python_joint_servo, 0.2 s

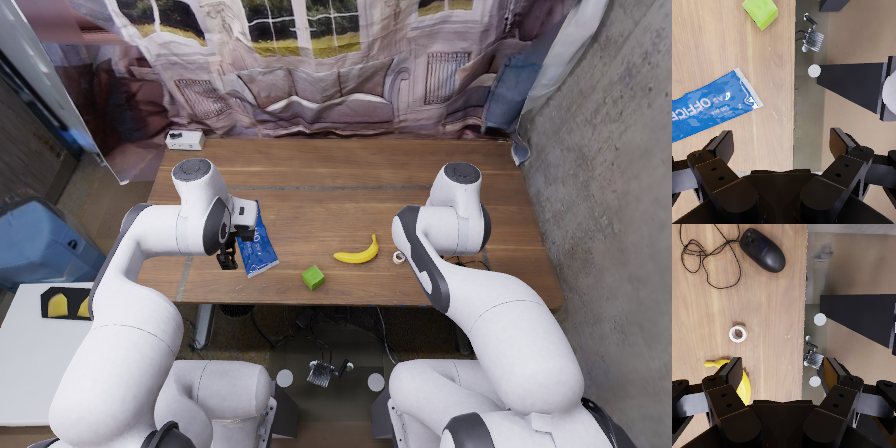R joints -1 -36 0 -154 0 118 45, 346 -257 283, 0 0 -100, -100 2 0, 72. L joints -1 -40 1 -153 0 113 44, 333 246 314, 1 -1 -100, -100 0 -1, 85. Camera -101 -15 1155, 52 0 -85, 0 -100 0
right.servo_j([-0.019, -0.626, 0.005, -2.694, 0.000, 2.065, 0.784])
right.gripper.move(0.072)
left.servo_j([-0.017, -0.702, 0.011, -2.668, 0.002, 1.968, 0.768])
left.gripper.move(0.085)

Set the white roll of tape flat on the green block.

right.servo_j([-0.006, -0.311, 0.031, -2.644, 0.014, 2.317, 0.816])
right.gripper.move(0.073)
